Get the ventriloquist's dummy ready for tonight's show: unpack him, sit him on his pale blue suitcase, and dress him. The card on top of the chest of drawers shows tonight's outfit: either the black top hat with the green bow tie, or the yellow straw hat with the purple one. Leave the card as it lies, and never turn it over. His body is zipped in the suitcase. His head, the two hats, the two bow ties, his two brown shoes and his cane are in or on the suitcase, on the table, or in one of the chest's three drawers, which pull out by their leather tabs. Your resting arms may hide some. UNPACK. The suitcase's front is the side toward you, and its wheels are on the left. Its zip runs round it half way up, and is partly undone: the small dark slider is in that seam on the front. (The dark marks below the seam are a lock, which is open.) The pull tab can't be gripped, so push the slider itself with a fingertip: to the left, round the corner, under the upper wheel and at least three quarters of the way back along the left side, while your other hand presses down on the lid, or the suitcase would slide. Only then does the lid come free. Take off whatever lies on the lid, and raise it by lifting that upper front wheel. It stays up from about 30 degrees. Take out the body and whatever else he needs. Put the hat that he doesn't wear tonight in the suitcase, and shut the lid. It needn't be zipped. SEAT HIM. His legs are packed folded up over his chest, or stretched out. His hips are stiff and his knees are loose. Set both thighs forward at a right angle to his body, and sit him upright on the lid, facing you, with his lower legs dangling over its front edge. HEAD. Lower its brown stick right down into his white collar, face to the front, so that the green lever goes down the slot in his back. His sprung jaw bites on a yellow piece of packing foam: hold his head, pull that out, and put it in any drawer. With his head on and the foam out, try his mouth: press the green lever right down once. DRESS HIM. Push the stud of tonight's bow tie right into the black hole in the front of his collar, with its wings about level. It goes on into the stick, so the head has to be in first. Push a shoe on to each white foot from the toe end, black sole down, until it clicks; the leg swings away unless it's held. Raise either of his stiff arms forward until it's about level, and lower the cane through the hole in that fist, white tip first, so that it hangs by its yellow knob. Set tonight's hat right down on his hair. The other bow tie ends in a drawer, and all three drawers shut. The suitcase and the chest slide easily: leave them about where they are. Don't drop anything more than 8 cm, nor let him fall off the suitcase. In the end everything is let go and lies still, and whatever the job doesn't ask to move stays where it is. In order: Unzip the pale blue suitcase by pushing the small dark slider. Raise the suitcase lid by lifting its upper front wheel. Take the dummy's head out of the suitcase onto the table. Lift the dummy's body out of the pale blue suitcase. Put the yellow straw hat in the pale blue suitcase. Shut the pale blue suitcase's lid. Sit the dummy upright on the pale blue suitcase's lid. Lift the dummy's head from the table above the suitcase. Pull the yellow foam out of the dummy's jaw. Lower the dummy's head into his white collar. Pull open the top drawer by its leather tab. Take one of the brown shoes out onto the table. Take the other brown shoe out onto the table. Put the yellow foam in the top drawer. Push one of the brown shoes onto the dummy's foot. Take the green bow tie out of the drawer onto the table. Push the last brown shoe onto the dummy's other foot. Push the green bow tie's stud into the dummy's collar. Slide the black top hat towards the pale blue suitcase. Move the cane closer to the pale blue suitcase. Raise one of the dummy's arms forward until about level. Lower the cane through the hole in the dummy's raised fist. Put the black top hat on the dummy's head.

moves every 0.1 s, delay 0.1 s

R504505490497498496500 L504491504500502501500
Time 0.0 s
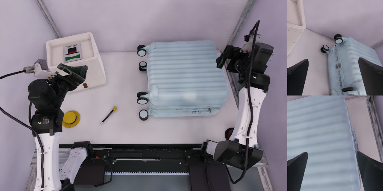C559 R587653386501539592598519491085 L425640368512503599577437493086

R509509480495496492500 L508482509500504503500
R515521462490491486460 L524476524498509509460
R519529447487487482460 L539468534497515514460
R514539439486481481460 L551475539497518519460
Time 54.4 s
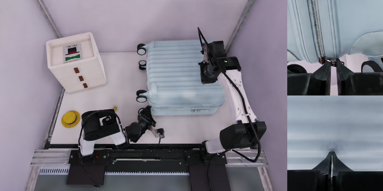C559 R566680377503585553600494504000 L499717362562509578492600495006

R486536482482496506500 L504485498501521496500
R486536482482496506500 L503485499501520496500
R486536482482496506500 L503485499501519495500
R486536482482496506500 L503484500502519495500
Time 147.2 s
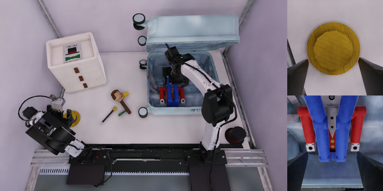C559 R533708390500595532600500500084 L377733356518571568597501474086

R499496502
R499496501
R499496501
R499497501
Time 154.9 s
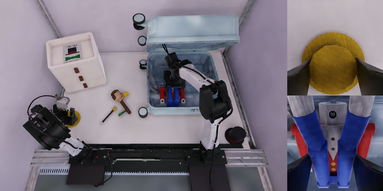C559 R533722395499594534600502499067 L379741361518570569597500475071

R501500499 L500500500500500500460
R502500499
R502500499
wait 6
R501494499 L500493500
R502489499 L500485500
R502477498 L509471502499503500490
R502466498 L517458506499506500490
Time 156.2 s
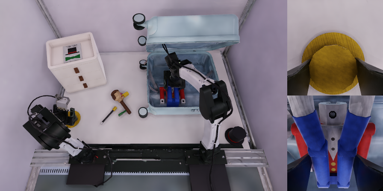C559 R533722395499594534600502499067 L380740360518571568597499475071

R500453495 L534446512499511500490
R495440497503498502490 L548443514498514499490
R488429488506495504490 L561447510496517496490
R485422476506492505490 L565449506495517495490
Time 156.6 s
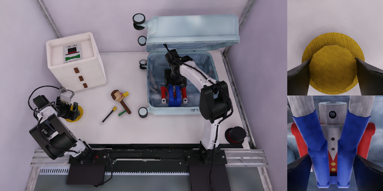C559 R534714393501595530600499499067 L392725366527571564591503458071

R484418458505487505490 L562449504495517495490
R485412447506484505490 L561447504496517496490
R490416439505482505490 L560446506497517497490
R495423433504481504490 L560446507497516497490
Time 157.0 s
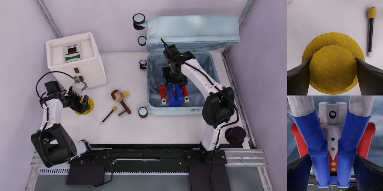C559 R531696382497594533599499511067 L412711370543573554578501438071

R499432426502479504490 L560447508498516497490
R501440417500476503490 L559449509498515498490
R500444419504474506490 L560455510497514498490
R500448423508473508490 L562459511497514498490
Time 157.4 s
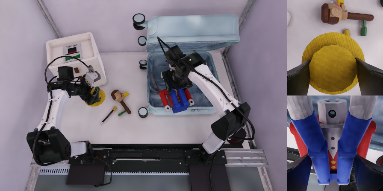C559 R530681362490594533595499532067 L432697374554572544562502422071

R500460424510469510490 L564463512498513498490
R500471426511467511490 L564466513499512498490
R500486433512464511490 L566472512500511498490
R498494440514463513490 L567475513500511498490
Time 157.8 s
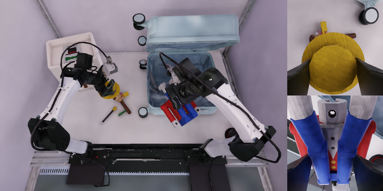C559 R532673338473589536580500560067 L454689378561572532546501411071

R494495464511473512490 L569481512500511497490
R488489486509484511490 L570485514501510497490
R482483504507493510490 L571492512501509497490
R480484509505496509490 L572495513503509496490
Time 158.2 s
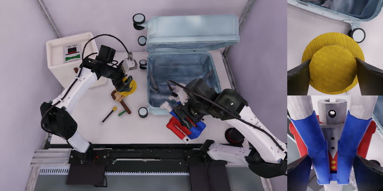C559 R536676327464587533566499575067 L477689381565574520531499405071

R481483507505497509490 L573498514504509495490
R483483505505497510490 L572501514504508495490
R485483505505498509490 L571505513505507494490
R488485504504499508490 L571509512505507494490
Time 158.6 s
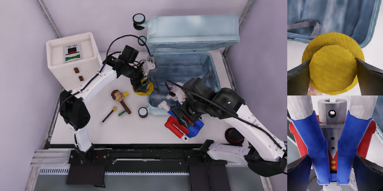C559 R534675328462586534565499576067 L496694382566574512520498402071

R492487503503499506490 L569515511505506494490
R495493501502500504490 L568518513505506493490
R498498500 L564523514505504493490
L561526514504503493490
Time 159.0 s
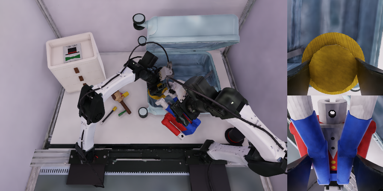C559 R531672329456582536564500577067 L518708382567574504509498400071

L556530517505502493490
L553533519505501493490
L539528518505500493490
L528520517505499493490
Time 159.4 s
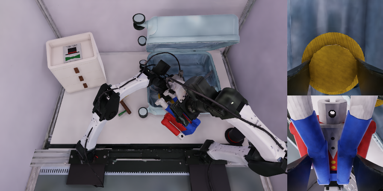C559 R531672329456582536564500577067 L532727383567575501505497400071

L519509515505498492490
L515504513505498492490
L511507509503498493490
L506513505501499496490
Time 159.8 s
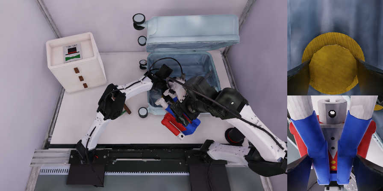C559 R531671329456582536564500577067 L535732386570572504505501400071

L505510504500499497490
R501502500 L505503503500499497490
L505497503501499496516
L504496503501499497516
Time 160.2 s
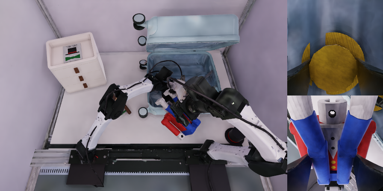C559 R531671329456582536564501577067 L536735386570571504505501400071

L503496502500499497515
L502496501
L501496501
L501496500
